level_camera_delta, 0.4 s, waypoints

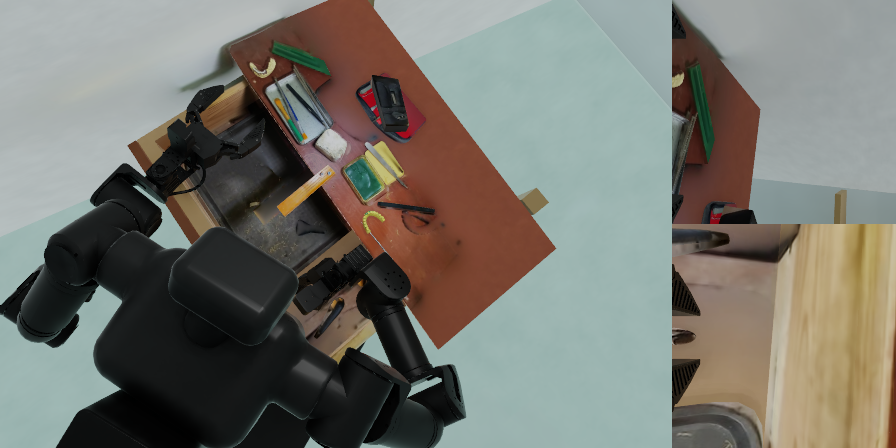R -83 1496 -54, -39 87 -31, -62 0 78, 34. L -192 1242 371, 61 28 74, 77 1 -64, 108. Camera 1539, 0 100 8, 100 0 0

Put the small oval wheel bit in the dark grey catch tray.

R501509500500500500499
